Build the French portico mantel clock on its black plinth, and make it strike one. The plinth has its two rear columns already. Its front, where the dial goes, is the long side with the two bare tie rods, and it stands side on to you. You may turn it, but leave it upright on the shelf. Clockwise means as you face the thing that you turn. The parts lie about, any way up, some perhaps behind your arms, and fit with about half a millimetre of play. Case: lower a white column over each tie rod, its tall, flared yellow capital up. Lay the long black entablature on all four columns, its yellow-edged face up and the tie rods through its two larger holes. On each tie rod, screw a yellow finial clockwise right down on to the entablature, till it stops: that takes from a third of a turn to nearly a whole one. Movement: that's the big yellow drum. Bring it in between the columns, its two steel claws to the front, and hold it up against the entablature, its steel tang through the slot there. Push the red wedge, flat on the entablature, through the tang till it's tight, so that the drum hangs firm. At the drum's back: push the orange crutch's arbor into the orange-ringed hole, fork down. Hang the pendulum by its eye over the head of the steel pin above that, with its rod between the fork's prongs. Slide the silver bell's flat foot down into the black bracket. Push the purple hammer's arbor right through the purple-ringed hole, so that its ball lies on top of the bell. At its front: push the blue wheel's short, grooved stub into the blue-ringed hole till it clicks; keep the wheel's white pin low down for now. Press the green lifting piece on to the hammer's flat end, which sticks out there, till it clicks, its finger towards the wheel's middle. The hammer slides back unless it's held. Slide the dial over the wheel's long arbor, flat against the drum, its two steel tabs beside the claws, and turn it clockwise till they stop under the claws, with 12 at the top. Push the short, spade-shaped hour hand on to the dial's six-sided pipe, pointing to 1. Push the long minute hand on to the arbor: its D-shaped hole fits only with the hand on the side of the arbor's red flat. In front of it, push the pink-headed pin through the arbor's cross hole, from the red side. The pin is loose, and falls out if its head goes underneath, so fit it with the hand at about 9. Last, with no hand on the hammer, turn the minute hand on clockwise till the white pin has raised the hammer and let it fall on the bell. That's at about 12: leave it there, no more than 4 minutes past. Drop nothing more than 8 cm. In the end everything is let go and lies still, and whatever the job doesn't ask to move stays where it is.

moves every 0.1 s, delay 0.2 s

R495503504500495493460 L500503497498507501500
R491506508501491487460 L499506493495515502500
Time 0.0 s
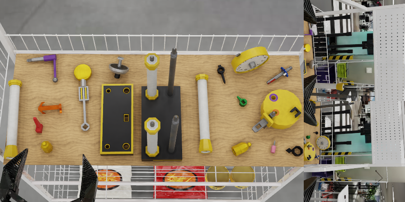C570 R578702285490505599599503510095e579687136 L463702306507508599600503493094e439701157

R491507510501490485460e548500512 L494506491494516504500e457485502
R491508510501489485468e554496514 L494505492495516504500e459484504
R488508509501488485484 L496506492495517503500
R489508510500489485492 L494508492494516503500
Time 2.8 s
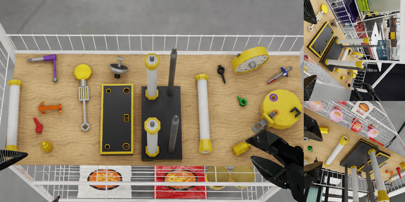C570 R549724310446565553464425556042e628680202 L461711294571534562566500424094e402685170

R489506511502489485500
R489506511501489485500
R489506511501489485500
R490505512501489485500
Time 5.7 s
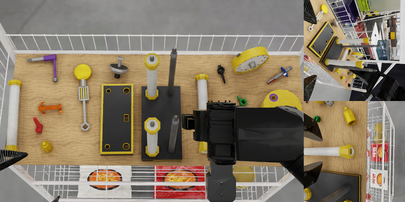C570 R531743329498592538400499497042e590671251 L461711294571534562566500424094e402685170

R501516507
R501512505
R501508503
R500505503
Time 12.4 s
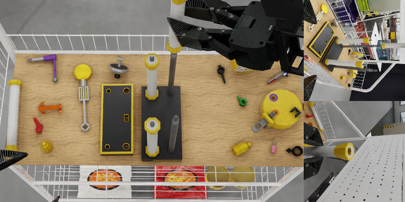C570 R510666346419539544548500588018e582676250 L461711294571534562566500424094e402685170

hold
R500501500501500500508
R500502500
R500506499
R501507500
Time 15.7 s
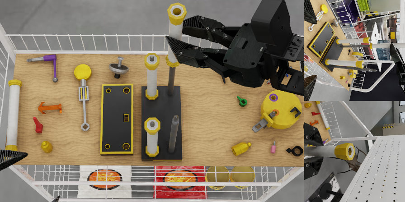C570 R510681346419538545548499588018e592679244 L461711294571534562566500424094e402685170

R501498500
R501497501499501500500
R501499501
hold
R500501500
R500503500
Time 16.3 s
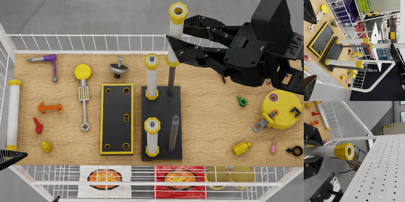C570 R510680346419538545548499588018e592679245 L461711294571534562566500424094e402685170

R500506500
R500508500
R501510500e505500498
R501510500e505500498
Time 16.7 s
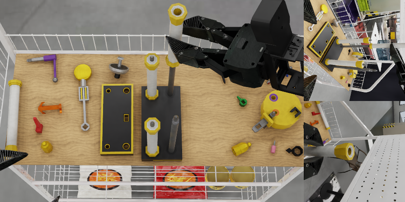C570 R510681346419538545548499588018e592679244 L461711294571534562566500424094e402685170

R501510500
R500507501
R501508501
R501509500
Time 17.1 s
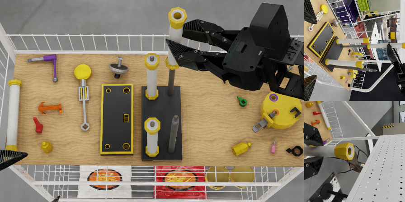C570 R510684346419538545548499588018e593680243 L461711294571534562566500424094e402685170

R501511500
R501511500
R500511500
R500508500
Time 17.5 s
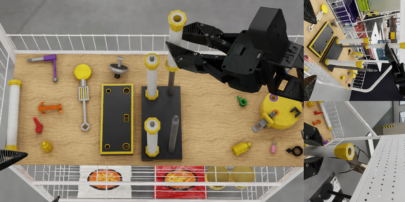C570 R510686346419538545548499588018e593681243 L461711294571534562566500424094e402685170

R500508500
R500509500
R501511500
R500510500
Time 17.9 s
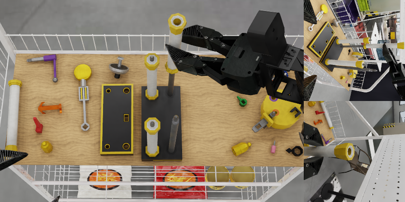C570 R510689346419538545548499588018e593682242 L461711294571534562566500424094e402685170

R500510500
R500508500e503499499
R500508500e504499499
R501508500
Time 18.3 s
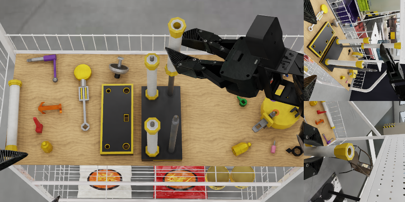C570 R510692346419538545548499588018e593682241 L461711294571534562566500424094e402685170

R501510500
R501511500
R501511500
R500508500
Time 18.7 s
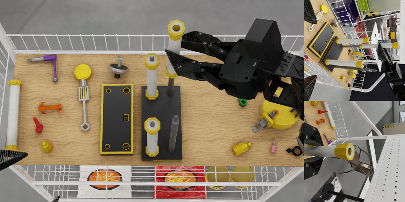C570 R510694346419537545548499588018e594682241 L461711294571534562566500424094e402685170

R501509500
R501510500
R501511500
R501512500
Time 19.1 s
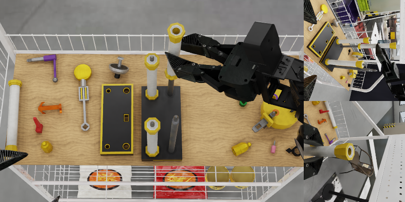C570 R510696346419537545548499588018e594683240 L461711294571534562566500424094e402685170

R501512500
R501509500
R501509500
R501510500
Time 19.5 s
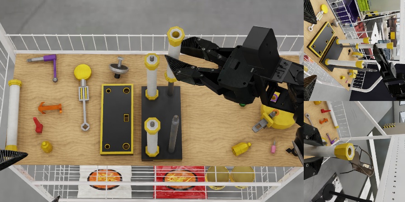C570 R510699346419537545548499588018e593684239 L461711294571534562566500424094e402685170

R501511500
R501511500
R501512500
R501509500
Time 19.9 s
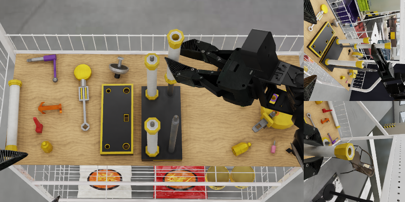C570 R510701346419537545548499588018e593685239 L461711294571534562566500424094e402685170

R501509500
R500510500
R500511500
R501510500
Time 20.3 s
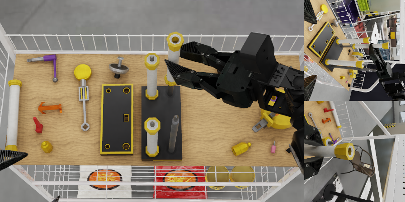C570 R510704346419537545548499588018e593685239 L461711294571534562566500424094e402685170

R501510500
R501509500
R501509500
R500510500e503499500
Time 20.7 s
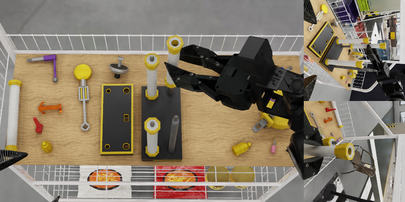C570 R510707346419537545548499588018e593686238 L461711294571534562566500424094e402685170

R501511500e503499500
R501509500
R501509500
R501508500
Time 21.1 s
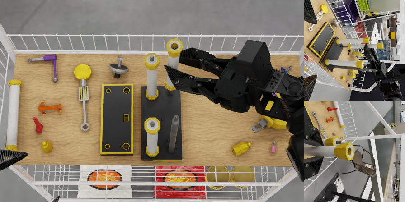C570 R510710346419538545548499588018e593686238 L461711294571534562566500424094e402685170

R501509500
R501509500
R501511500
R501511500
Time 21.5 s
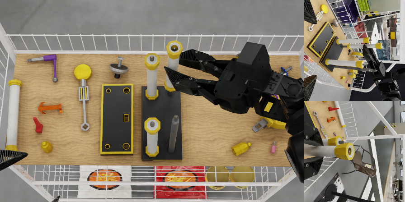C570 R510712347419537545548499588018e593686238 L461711294571534562566500424094e402685170

R501511500
R501508500
R501508500
R501509500
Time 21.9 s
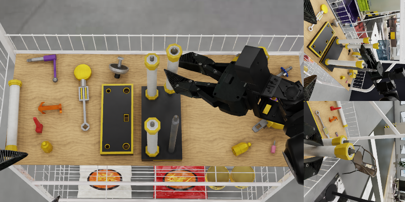C570 R510715347419538545548499588018e592687237 L461711294571534562566500424094e402685170

R501510500
R501510500
R501510500
R501509500
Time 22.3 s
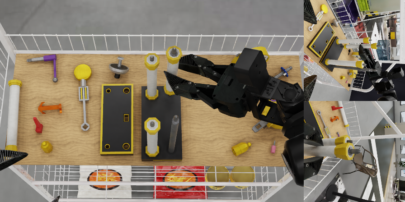C570 R510717347419537545548499588018e592687237 L461711294571534562566500424094e402685170

R501509500
R501510500
R501510499
R501510499e502498501
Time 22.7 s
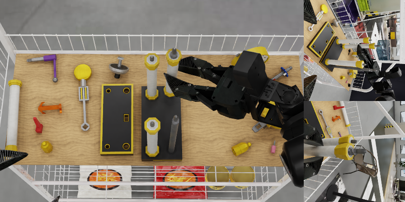C570 R510719347419537545548499588018e591687237 L461711294571534562566500424094e402685170

R500510500e502498502
R501509500
R501508500
R501509500
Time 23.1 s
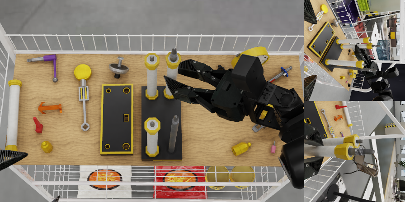C570 R510722347419538545548499588018e591687237 L461711294571534562566500424094e402685170

R501509500
R501507499
R500500500500500500500
hold
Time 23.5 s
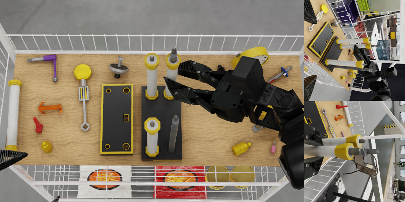C570 R510724347419537545548499588018e591687237 L461711294571534562566500424094e402685170

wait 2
R500501500500500500514
R500501500500500500509
R500501500500500500506
hold
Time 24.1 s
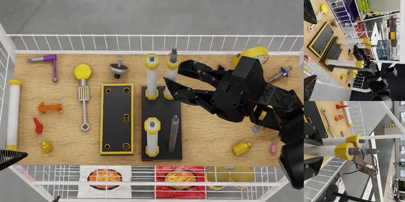C570 R510724347419537545548499588023e591687237 L461711294571534562566500424094e402685170

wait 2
R502499498
R505498497
R510496494
R512494493
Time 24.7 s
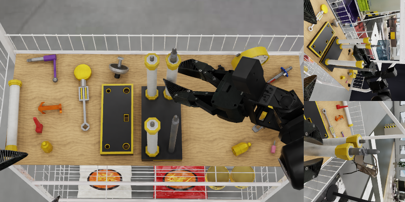C570 R510723346419537545548499588027e591687237 L461711294571534562566500424094e402685170

R511495493
R508495494
R505497496
R505497496
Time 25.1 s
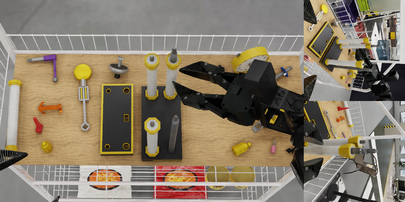C570 R515722344419537545548499588027e595688234 L461711294571534562566500424094e402685170

R505498496
R506498496
R506497496
R505498497
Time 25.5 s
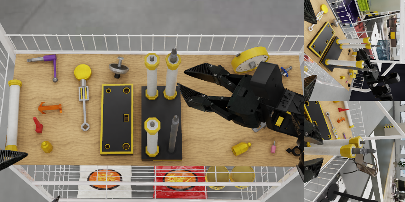C570 R517721343419537545548499588027e598688233 L461711294571534562566500424094e402685170

R502499498
hold
hold
hold
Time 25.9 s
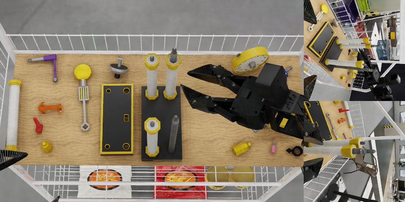C570 R518720342419537545548499588027e599688232 L461711294571534562566500424094e402685170

R509498488500501500500 L494507501500495500460
R518495477500503501500 L488514502500489500460
R520496476500503501500 L489514500499489500460
R518496475500502500500 L489513500499489500460
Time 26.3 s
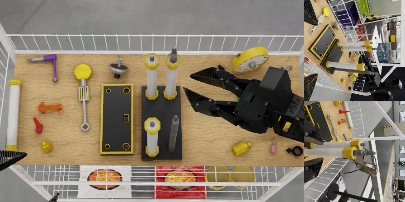C570 R521719339419537546549499587027e602688229 L459713295567534565570500428084e403685168

R520495473500503500500 L486514501500488500476
R519495475 L488514500499489500486
R518496475500502501500 L488513500499489500495
R520495474501503501500 L488514500499488500500
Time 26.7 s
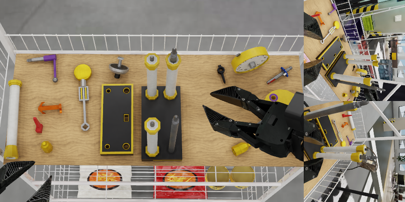C570 R530717329421536549553499585027e612689217 L453720295555535576581500441038e409688161

R519496475501503500500 L489514500499490500500
R519496475500503500500 L489513500500490500500
R520495473500503501500 L486515501500488500500
R519496475 L489517500499489499500
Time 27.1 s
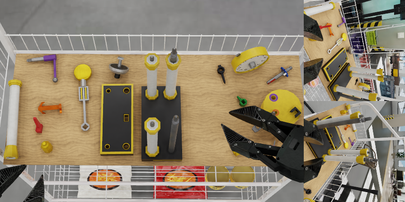C570 R538715319423535553556499583027e620687206 L448725296542536583589500455036e414690157

R519497475500503500500 L488515501499489500500
R521496474500504500500e512489466 L486516500499488500500
R519496474e509490468 L488515499499489500500
R520496475500502501500 L488516500499489500500
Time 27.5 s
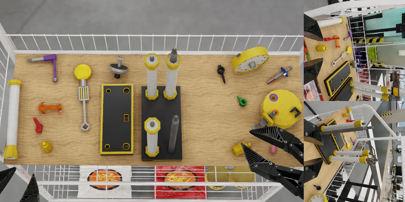C570 R547713309425535556560500580027e627682194 L442731296527537589596500471036e421692154

R521495474500503501500 L487516501499488500500
R519497475500503500500 L489515501499489499500
R510499486 L489515502499489499500
R503501496 L487515503499488500500
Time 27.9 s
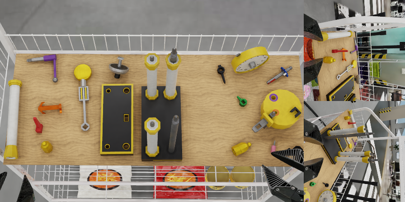C570 R556711299426534559562500578027e631677182 L436737296511538592599500488036e428695153

L490513503500490500500e503504504
L496507502500494500500e494499504
L498506503
L499505506500499500500
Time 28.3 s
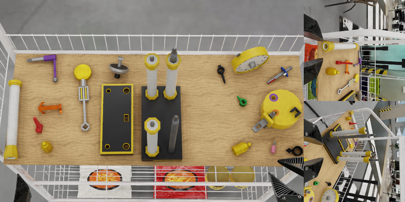C570 R557711297427534559563500578027e632675178 L431742297497538592600500504036e432698154

L497505507
L498505506500498500500
L498505506e493501508
L499505506500498499500e491500508
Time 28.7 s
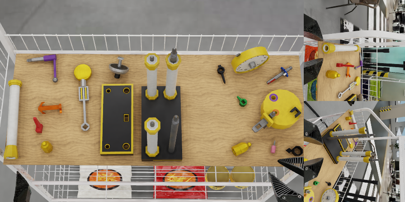C570 R557711297427534559563500578027e632675178 L430744299495539592600501505036e431698156

L497504506
L500503503
hold
hold
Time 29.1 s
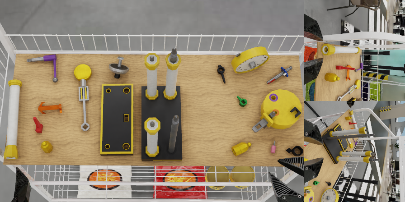C570 R557711297427534559563500578027e632675178 L429746301493539592600500508036e429699158

hold
L501504509
L501507517
L500507518
L500507516
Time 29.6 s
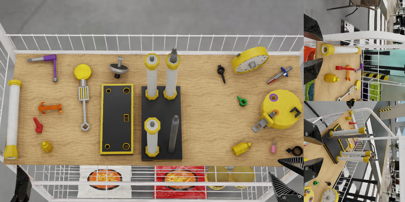C570 R557711297427534559563500578027e632675178 L429747303493539592600500508036e429700161

L500506512
L500504508e495501510
L500503505e494499506
L500502504
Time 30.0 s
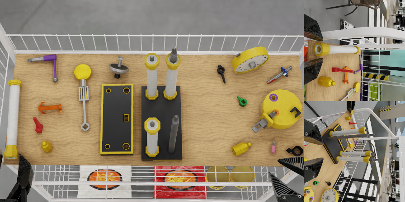C570 R557711297427534559563500578027e632675178 L429749309493539592600500508036e429702167

L500501502
L499501501
L499501501500500500464
L500500501500500500464
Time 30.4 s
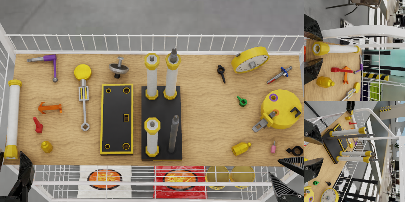C570 R557711297427534559563500578027e632675178 L429750311493539592600500507036e428702168

L500499500500500500474
L500499500500500500475
L500500500500500500475
L500495498
L500490497
L499481495
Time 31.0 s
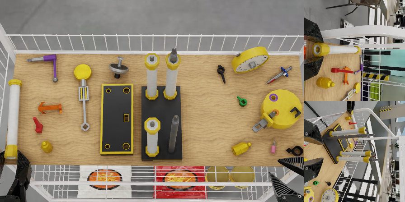C570 R557711297427534559563500578027e632675178 L429750311493539592600500507026e428702168

L500475493
L500482496
L500493499
hold
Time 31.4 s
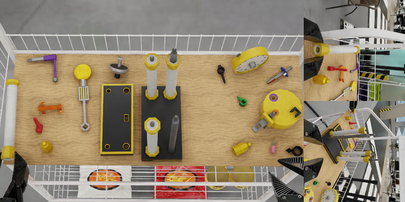C570 R557711297427534559563500578027e632675178 L429744309493539592600500507026e426700165

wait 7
L502488500500502502490
L504476500499504504490
L507474502499509509490
L510479502498513512490
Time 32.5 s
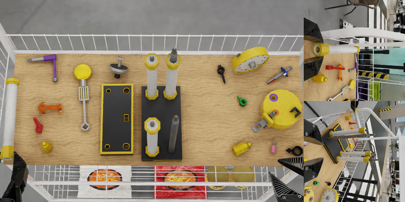C570 R557711297427534559563500578027e632675178 L430740308494540592600502506026e424699165

L511484500497514513490
L512482501498513513490
L513483502498513513490
L514483502498514512490
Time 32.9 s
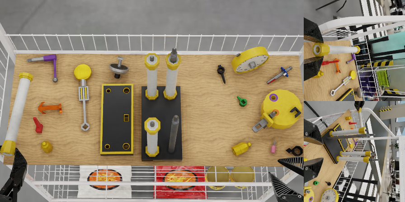C570 R557711297427534559563500578027e632675178 L433732308503543590597519488026e413693168

L513483502499515512490
L512484501499514513490
L512485501499514513490
L513483501500515512490
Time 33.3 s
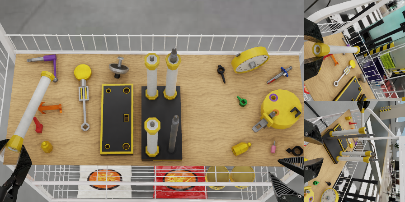C570 R557711297427534559563500578027e632675178 L438726309512548587588536468026e402685174

L511484501500515512490
L511485501500514513490
L511485501500514513490
L512485500500515512490
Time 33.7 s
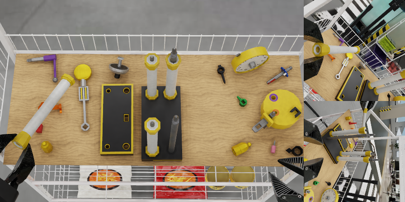C570 R557711297427534559563500578027e632675178 L442720309521552583571550450026e392675181

L511484501501515512490
L511485501502515511490
L511485501502515511490
L509487501502514512490
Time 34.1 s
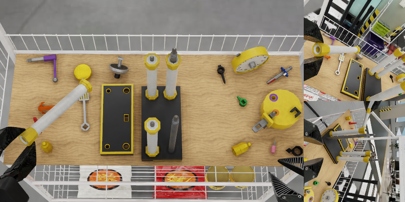C570 R557711297427534559563500578027e632675178 L447713309529557577548561437026e386663188

L508486502502514511490
L509486501502515511490
L507486503502514512490
L508486502502514511490
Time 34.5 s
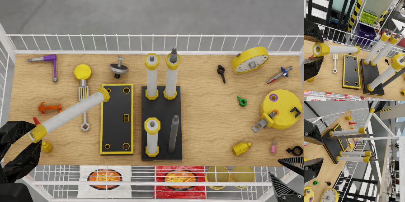C570 R557711297427534559563500578027e632675178 L452707309536560571522569431026e383654193

L509485502503515510490
L507486503503515510490
L506486503504515510490
L507485503504515509490
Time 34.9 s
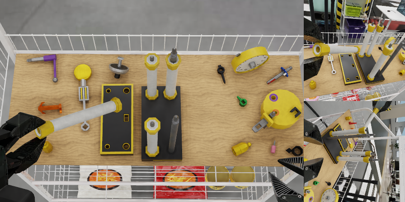C570 R557711297427534559563500578027e632675178 L456701309541565564494572431026e383651196

L508486503503514509490
L508486504504514509490
L508485503504515509490
L507485503504515510490
